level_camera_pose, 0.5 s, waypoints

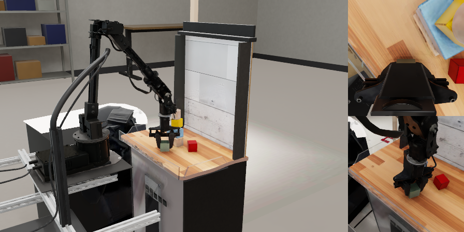R -30 419 1046, -1 100 0, 100 1 8, 29. Camera 445, 0 30 95, 100 0 0
R492605512499600500600501508029

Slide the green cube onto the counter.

R492605512499600500600501509041
